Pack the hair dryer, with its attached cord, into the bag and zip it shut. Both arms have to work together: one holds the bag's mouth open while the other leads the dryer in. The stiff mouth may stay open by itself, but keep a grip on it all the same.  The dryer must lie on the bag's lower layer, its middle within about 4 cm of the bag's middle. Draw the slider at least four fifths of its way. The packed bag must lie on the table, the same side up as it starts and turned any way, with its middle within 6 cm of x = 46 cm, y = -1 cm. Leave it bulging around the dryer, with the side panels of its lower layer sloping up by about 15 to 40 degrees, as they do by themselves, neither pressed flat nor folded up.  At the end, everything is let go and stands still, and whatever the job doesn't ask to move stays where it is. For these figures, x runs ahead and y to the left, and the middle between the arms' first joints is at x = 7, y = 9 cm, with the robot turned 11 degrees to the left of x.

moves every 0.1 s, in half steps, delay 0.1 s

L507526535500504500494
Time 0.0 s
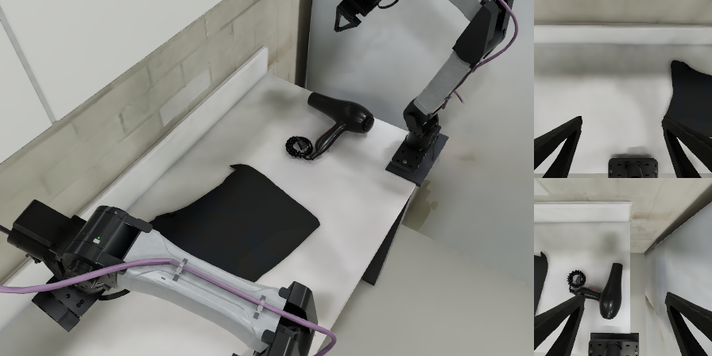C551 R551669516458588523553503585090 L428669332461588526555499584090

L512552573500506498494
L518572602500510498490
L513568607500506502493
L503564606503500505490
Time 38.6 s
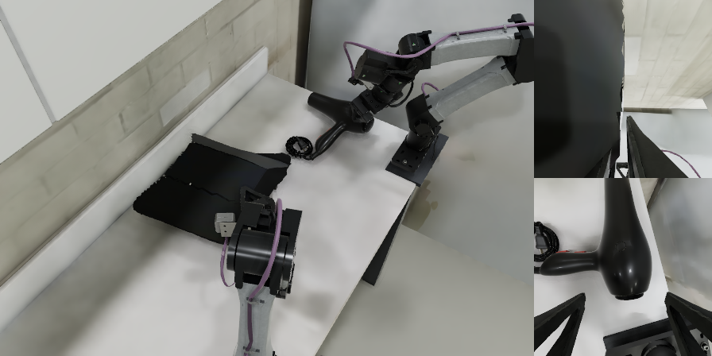C551 R570719485477593529575498566089 L486710411458505591498400505010

R475486509496476513500
R460482504500478518500
R454478503504482522500
R452478505505488524500
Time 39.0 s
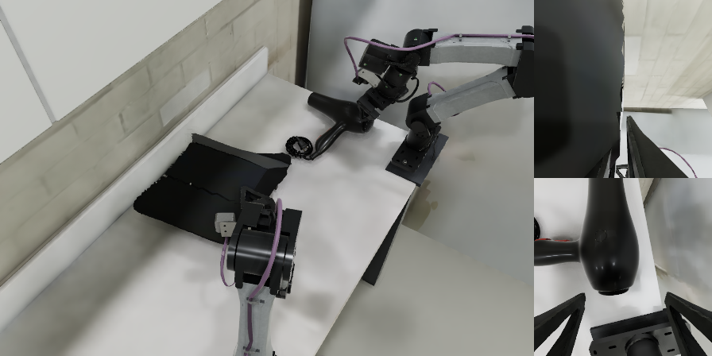C551 R574721487481595523571498570089 L486710411458505591498400505010

R453476507507492525500
R453476509507494525500
R457478511507496523500
R461480510506498519500
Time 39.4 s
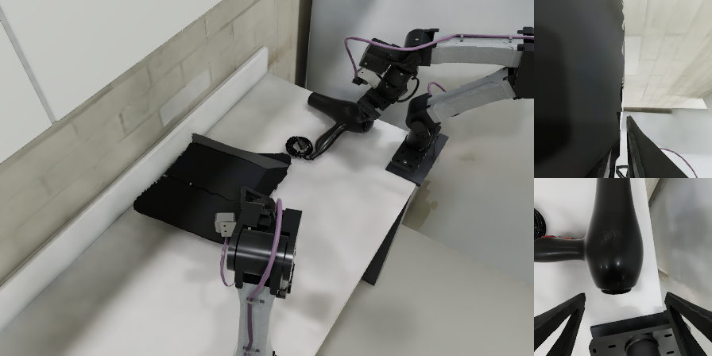C551 R573720486478595522569499573089 L486710411458505591498400505010

R467484509505500515500
R475486507505500513500
R483488505504500509500
R491490504
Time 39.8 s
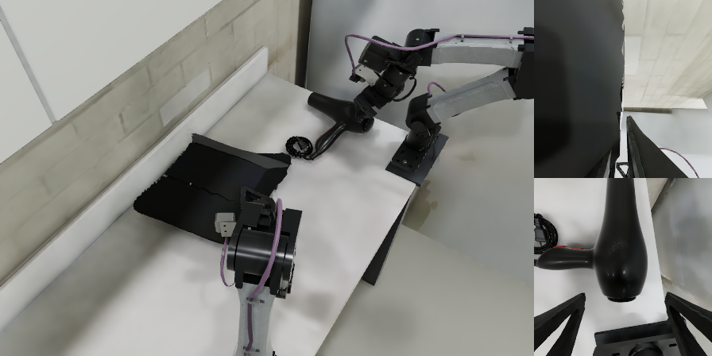C551 R569719487472593523568502573089 L486710411458505591498400505010

R496494501
R498496500
hold
hold
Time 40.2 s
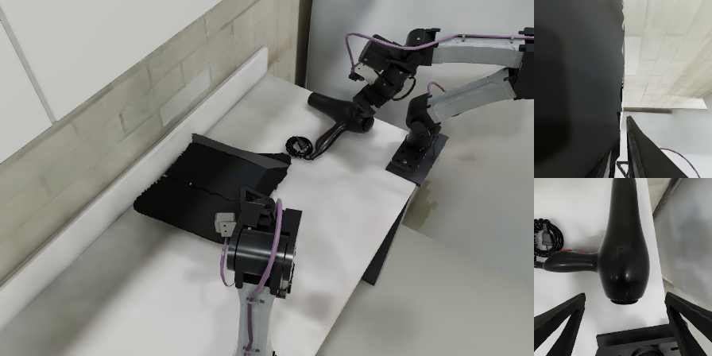C551 R568718487470592524567503574089 L486710411458505591498400505010

hold
R504500501
R502500502
hold
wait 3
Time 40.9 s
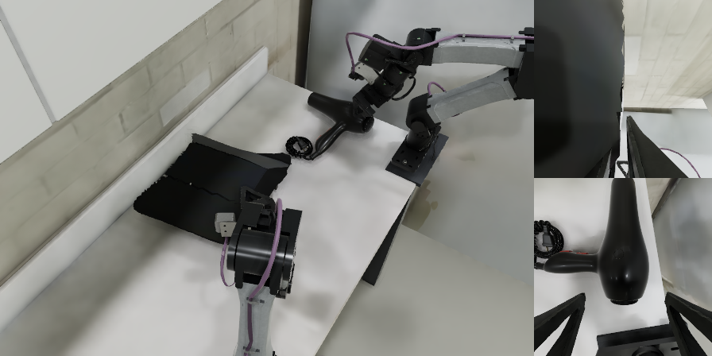C551 R568717487470592524568503573089 L486710411458505591498400505010

R504518499
R504534497
R504556497
R504572497
R500574500
R494570501
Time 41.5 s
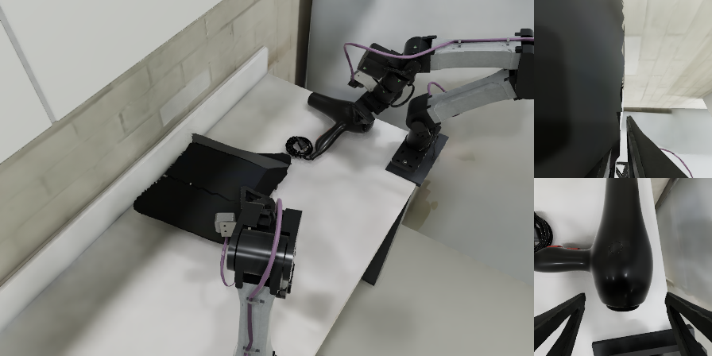C551 R569725487472593524568502573089 L486710411458505591498400505010

R492558502
R492550502
R493532504
R494520501
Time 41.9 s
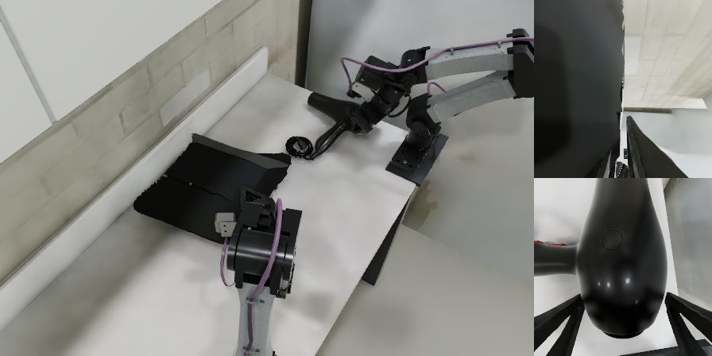C551 R569733487471593524568502573089 L486710411458505591498400505010

R498514500
R504514499
R506516499498500498460
R508516498497500496460
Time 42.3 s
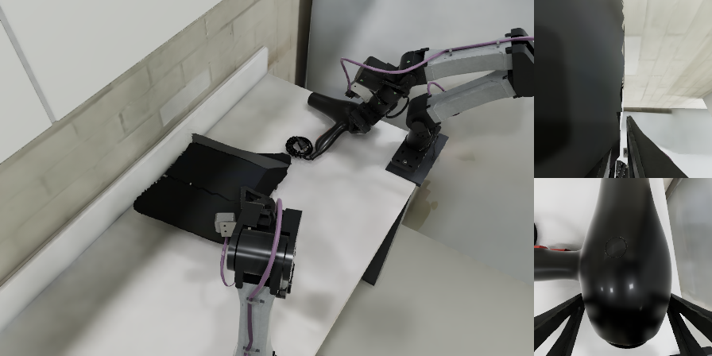C551 R567733487469592525568503573083 L486710411458505591498400505010

R507514496497500496460
R507514495497500496460
R507514495497500496460
R509512494
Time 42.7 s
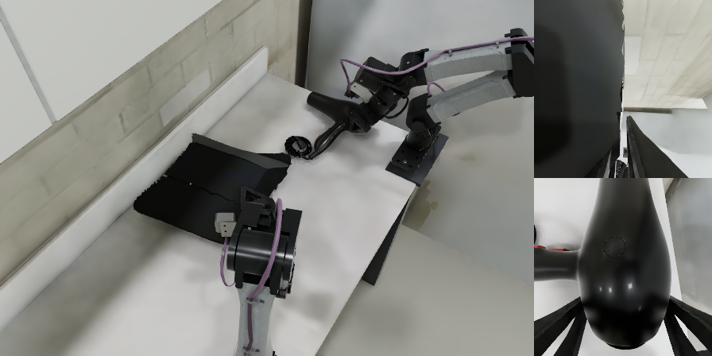C551 R567733488468591526568503573078 L486710411458505591498400505010

R511512494495500495490
R513494493495500493490
R513478491495500493490
R511460492494500501490
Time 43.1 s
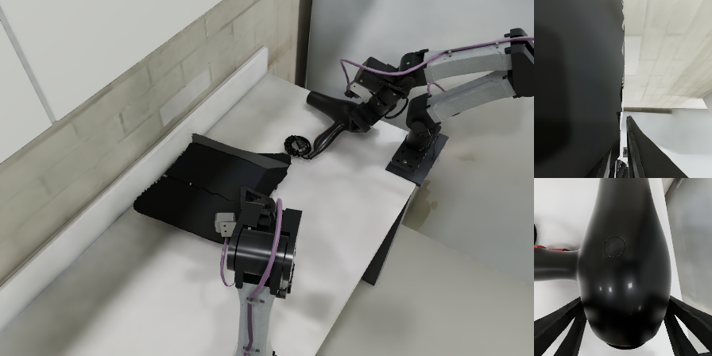C551 R567733488468591526568503573078 L486710411458505591498400505010

R507440493494500511490
R501426496495500527490
R488410500496500544490
R470416504500498543490
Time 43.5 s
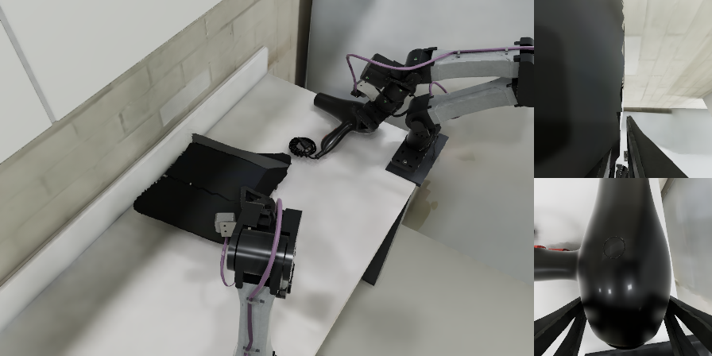C551 R572731486470593522570506572078 L486710411458505591498400505010

R458424506505496536490
R456436507507492527490
R457442509507494525490
R455442511509494527490
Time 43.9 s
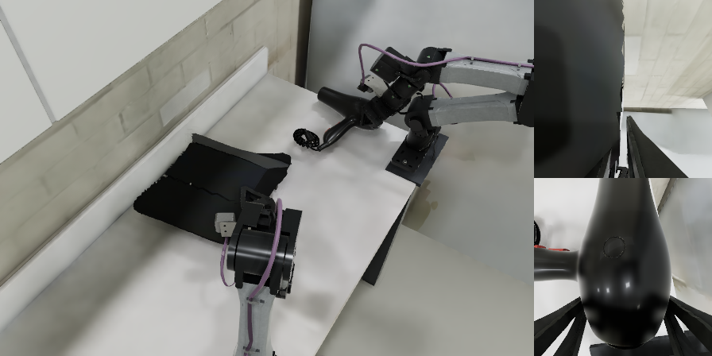C551 R573728486464591521570512570078 L486710411458505591498400505010

R452440516509496527490
R456442515509498527490
R462454514509498523490
R474472511507500515490
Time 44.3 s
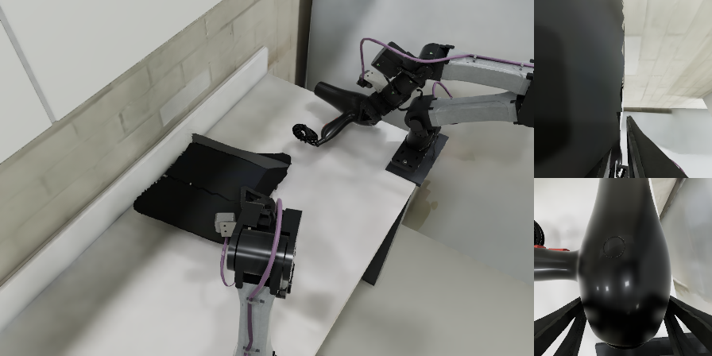C551 R570723486458588522568515571078 L486710411458505591498400505010

R487490507504500507490
R496498503
hold
hold
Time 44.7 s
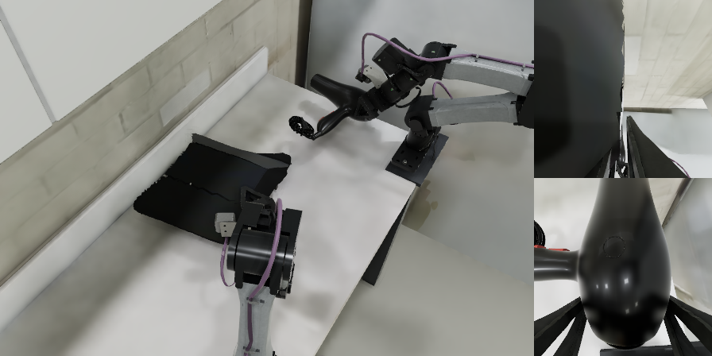C551 R568721487454585523567517572078 L486710411458505591498400505010

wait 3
R498500502500494500490
R499500504500486500490
R497500507500474500490
R495500505500464500490
R490500500500450500490
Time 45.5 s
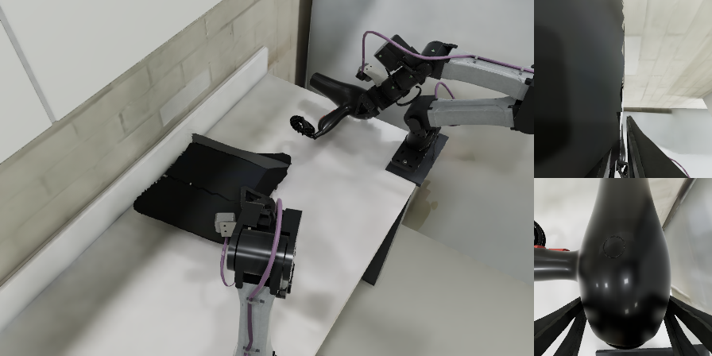C551 R568721489453585523565516574078 L486710411458505591498400505010

R485496495498438500490
R479492488497432505490
R478488480497430507490
R471490459496428509490
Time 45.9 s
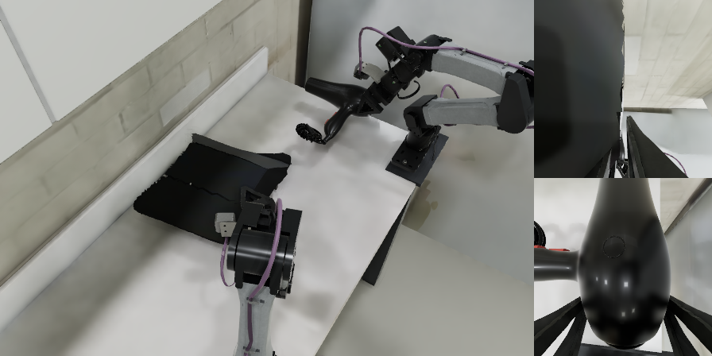C551 R569721492453587514549513586078 L486710411458505591498400505010

R468492439492428510490
R462496401489442508490
R459500365485456507490
R474504340482482504490
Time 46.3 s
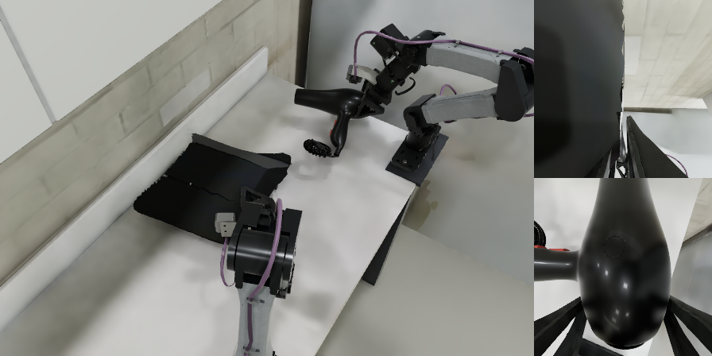C551 R563719486449586502518509598078 L486710411458505591498400505010

R500518345479516496490
R530536364479544486490
R541542390484566483490
R543540398493578487490
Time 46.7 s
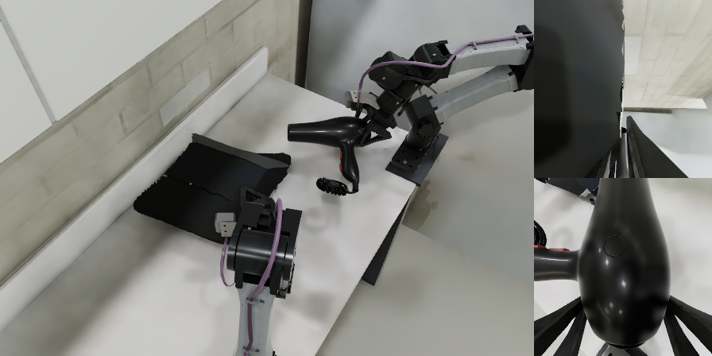C551 R560717457446583484496517599078 L486710411458505591498400505010

R540534394501582494490
R525522381503580504490
R502504367503576514490
R466494362499570525490
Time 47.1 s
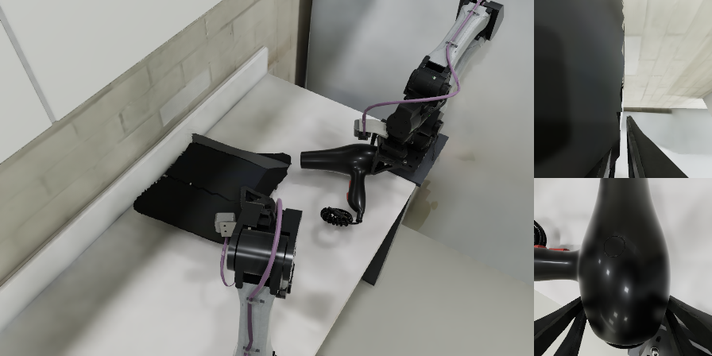C551 R568724440459591494514513598078 L486710411458505591498400505010

R437494370496562529490
R407492412496552529490
R393494442507540527490
R402500477518528521490
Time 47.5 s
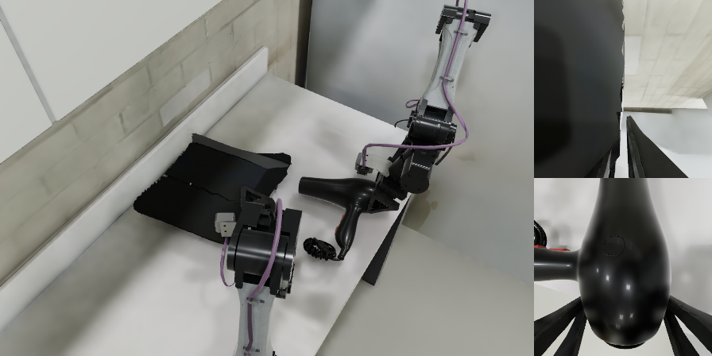C551 R562725411457590497536520591078 L486710411458505591498400505010

R415502503524518518490
R440500528527512515490
R455500540529508513490
R471500547531506512490
